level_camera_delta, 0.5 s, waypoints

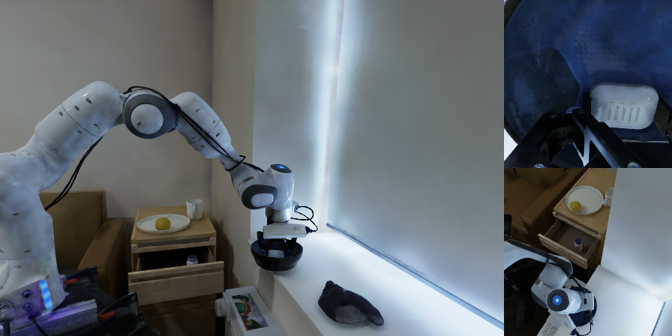R 92 459 997, -1 97 26, -100 0 -4, 61. Camera 715, 0 14 99, 100 -1 0

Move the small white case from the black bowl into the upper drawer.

R500466493499501500460
